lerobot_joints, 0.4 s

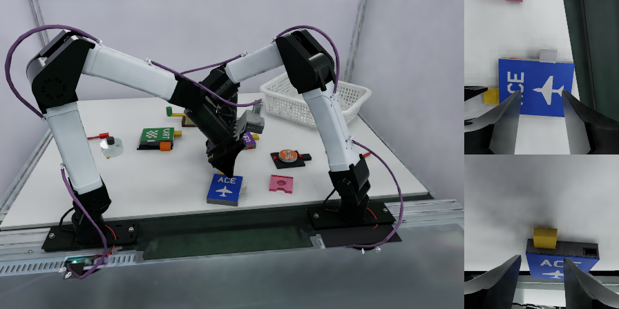R joints 46 120 91 -64 -9 60, 214 -11 39, -17 6 -98, -26 -96 -1, 45. L joints -64 87 58 -27 20 30, 119 -28 94, -10 -61 -79, -99 16 0, 46. Camera -575 52 607, 82 -9 -56, -11 -99 0
{"right_j1.pos": 45.6, "right_j2.pos": 120.3, "right_j3.pos": 90.8, "right_j4.pos": -64.5, "right_j5.pos": -8.8, "right_j6.pos": 60.3, "right_grip.pos": 49, "left_j1.pos": -64.2, "left_j2.pos": 87.4, "left_j3.pos": 57.5, "left_j4.pos": -27.0, "left_j5.pos": 19.8, "left_j6.pos": 29.9, "left_grip.pos": 50}

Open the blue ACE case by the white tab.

{"right_j1.pos": 45.8, "right_j2.pos": 120.6, "right_j3.pos": 90.5, "right_j4.pos": -64.5, "right_j5.pos": -8.2, "right_j6.pos": 59.6, "right_grip.pos": 51, "left_j1.pos": -66.7, "left_j2.pos": 93.5, "left_j3.pos": 57.6, "left_j4.pos": -19.9, "left_j5.pos": 21.9, "left_j6.pos": 31.3, "left_grip.pos": 50}
